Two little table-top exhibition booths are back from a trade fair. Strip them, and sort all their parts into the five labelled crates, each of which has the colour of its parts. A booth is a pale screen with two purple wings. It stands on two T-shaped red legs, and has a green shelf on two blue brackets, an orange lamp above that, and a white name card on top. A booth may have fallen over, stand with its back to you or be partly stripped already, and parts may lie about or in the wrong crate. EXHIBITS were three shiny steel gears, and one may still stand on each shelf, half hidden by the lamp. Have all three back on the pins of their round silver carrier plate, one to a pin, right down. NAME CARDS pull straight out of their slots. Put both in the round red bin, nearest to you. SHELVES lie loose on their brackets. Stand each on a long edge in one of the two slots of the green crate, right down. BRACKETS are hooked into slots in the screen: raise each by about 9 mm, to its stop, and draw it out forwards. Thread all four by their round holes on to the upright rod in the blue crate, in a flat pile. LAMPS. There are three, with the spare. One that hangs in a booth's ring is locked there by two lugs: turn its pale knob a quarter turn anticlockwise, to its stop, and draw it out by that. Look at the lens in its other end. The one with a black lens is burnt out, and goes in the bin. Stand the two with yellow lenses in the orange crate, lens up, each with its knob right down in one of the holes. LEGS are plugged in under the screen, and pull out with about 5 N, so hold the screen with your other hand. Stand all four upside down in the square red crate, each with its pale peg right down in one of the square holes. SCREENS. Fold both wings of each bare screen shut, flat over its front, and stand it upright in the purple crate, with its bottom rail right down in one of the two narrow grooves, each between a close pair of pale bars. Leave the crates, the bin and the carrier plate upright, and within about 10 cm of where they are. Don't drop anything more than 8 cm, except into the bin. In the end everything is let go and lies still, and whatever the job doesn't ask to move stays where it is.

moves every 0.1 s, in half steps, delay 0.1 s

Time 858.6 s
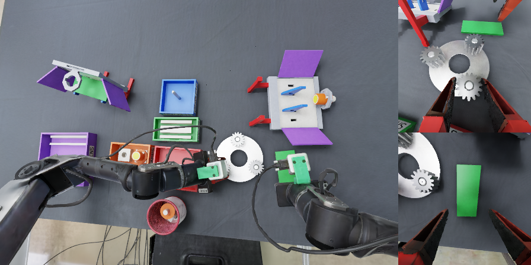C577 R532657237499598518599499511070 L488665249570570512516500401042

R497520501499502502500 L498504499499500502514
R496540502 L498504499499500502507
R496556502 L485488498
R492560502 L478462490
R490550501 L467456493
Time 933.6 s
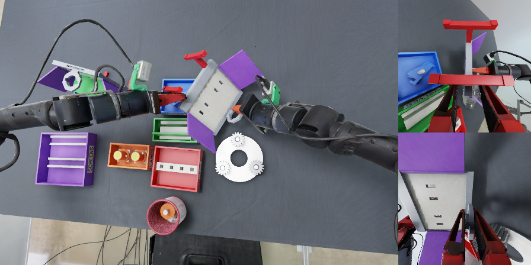C577 R496654287434568533554573458011 L463632294576558530565430469015

L499500502500500500483
L499500502500500500488
L498500499500500500488
L498500499500500500488
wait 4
L492494505
L486486508
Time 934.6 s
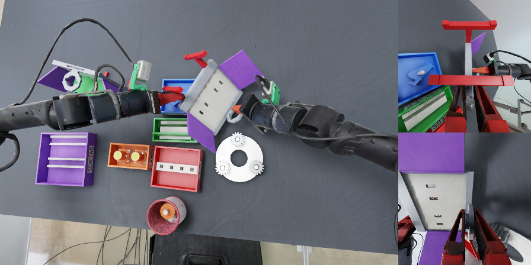C577 R496654287434568533554573458011 L463632294576557529564430468013

L484484511499498502490
L481484514
R504504500 L480484516504496505490
R506506499 L479484518506496506490
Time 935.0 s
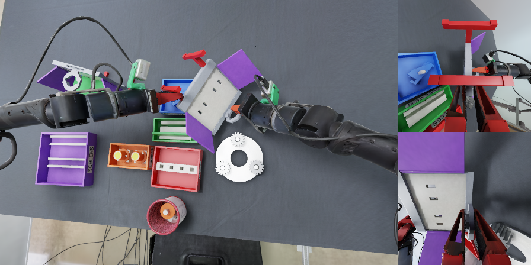C577 R495653287433567533553574458011 L462631294576558528565430469012

R506506499 L481486519506498506490
R508508498 L483486520507498504490
R508508498 L482484521505496503490
R508508498 L479484522
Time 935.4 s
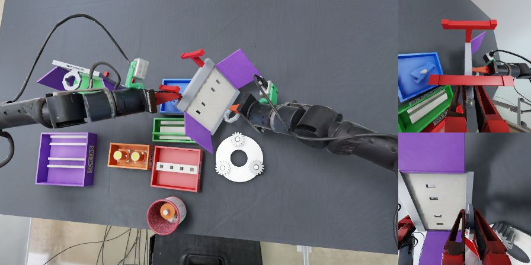C577 R494652287432566533552574458011 L462630294575559528566432468012

R508506498 L481486523
R508506498 L483488520
R504504500 L486488515
R492494502 L493492507
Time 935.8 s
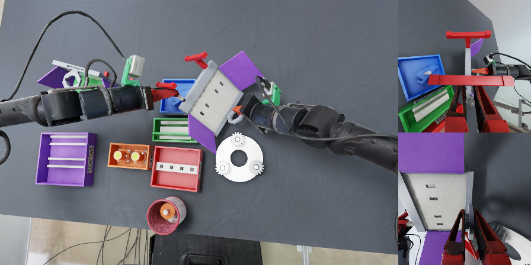C577 R497655287435569532555572457011 L460628296574559530567432469012

R483488504501498506490 L497494505
R487492501 L497496505
R491494504
R494496501
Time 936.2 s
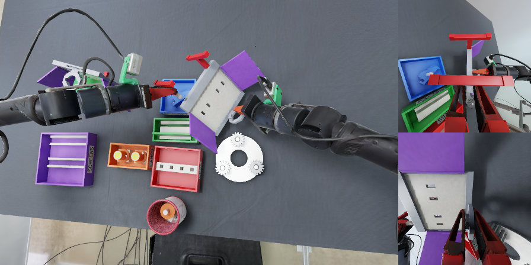C577 R497654287434568532554573457011 L459628297574559531567433469012

R494496501
R496498500
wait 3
L493482493506508499490
L483466486512514500490
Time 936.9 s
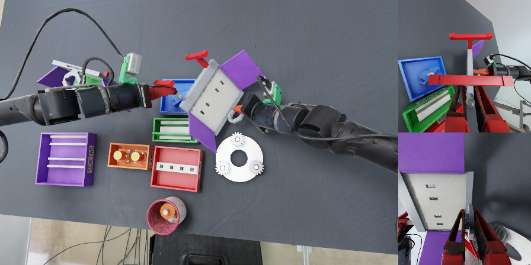C577 R497654287434568533553573457011 L459627297574559531567434466012

L475474453528532504490
L477490421545548507490
L477514402547552508490
L476534397546552510490
